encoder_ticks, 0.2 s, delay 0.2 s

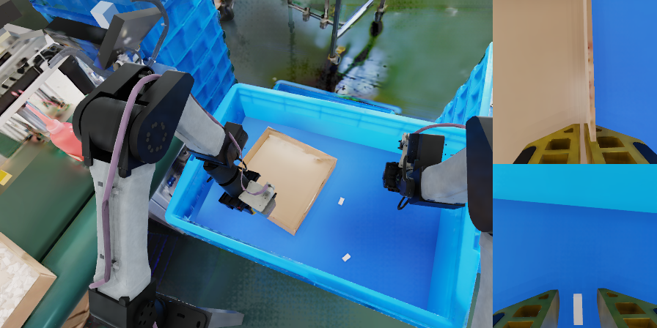R joints 7 145 66 20 2 3, 466 -182 21, 53 3 -85, 5 -100 0, 26. L joints -3 136 59 -20 26 105, 290 141 38, -14 -44 -89, -96 29 1, 2. Camera 80 -20 744, 40 28 -87, 30 -94 -16
2122,3694,2800,2280,2071,2082,26,2009,3594,2718,1815,2348,3245,2

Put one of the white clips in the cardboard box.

2123,3699,2801,2276,2072,2082,21,2009,3594,2718,1815,2348,3245,2
